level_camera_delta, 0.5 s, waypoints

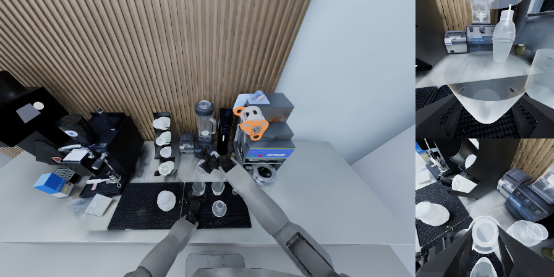R -34 699 442, -63 64 44, 58 1 82, 43. L -63 911 358, 19 18 96, 98 -1 -19, 79. Base. Camera 957, 0 73 69, 100 0 0

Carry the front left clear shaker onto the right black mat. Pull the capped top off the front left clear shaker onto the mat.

R500499500499500500494 L502500500500501500511 B500500500
